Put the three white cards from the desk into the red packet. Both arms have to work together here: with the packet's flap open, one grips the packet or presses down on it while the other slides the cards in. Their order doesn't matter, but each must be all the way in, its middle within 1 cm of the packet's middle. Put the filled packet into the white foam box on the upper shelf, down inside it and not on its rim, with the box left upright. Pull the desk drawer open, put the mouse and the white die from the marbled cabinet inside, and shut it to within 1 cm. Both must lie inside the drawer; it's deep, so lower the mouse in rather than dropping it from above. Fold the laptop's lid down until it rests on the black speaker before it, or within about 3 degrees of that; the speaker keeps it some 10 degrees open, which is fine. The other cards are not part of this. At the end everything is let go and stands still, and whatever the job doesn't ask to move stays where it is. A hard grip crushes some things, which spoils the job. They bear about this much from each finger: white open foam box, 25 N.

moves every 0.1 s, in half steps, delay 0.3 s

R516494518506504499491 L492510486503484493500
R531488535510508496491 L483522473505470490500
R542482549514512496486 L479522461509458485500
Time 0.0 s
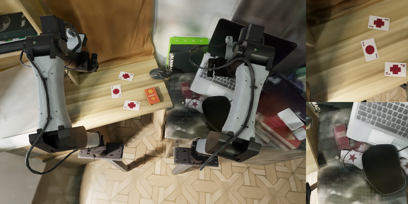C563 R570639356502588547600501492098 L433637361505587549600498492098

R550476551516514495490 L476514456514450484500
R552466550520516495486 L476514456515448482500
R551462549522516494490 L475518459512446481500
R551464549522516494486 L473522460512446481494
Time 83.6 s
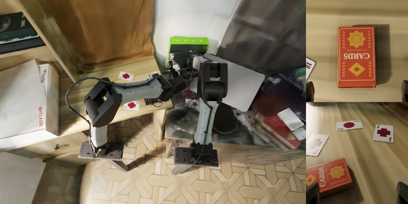C563 R513693384406535497498503600080 L504694359482585549594501533089

hold
hold
hold
hold
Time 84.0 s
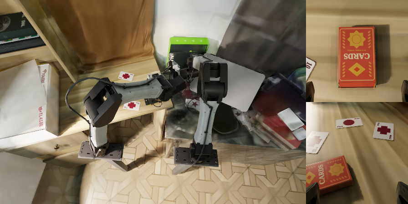C563 R513694384407536497497502600080 L504694359482585549594501533089

hold
L499522498
L495542496
L490564495
L482578490497500507500
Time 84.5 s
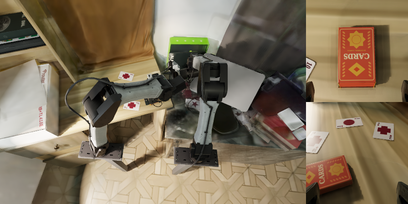C563 R513694384407536496497502600080 L504693359482585549594500533089

L482582497497500507500
L479588501494500509500
L480584503493500511500
L479578504492500514500
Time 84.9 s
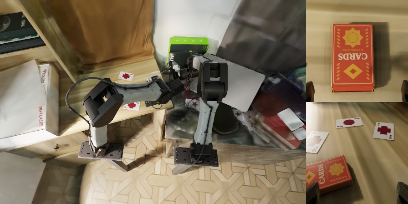C563 R513694384407536497497502600080 L505700360486584552594495533089

L481560500491500512500
L482546497491500512500
L481540495493500511495
L482540494492500510495
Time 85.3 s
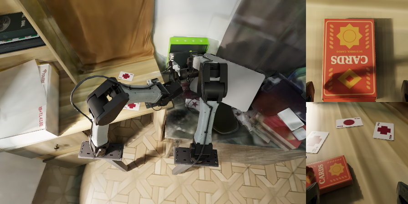C563 R513694384407536497497502600080 L505706361486584552594495533089

L482538494492500510488
L482538494494500509488
L487532494494500509488
L491522494496502505488
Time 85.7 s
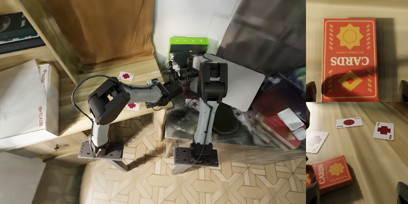C563 R513694384407536497497502600080 L504707362485585551594497533081

L496510498498500501488
L499504498500500500488
L500500500500500500488
L500500500500500500494
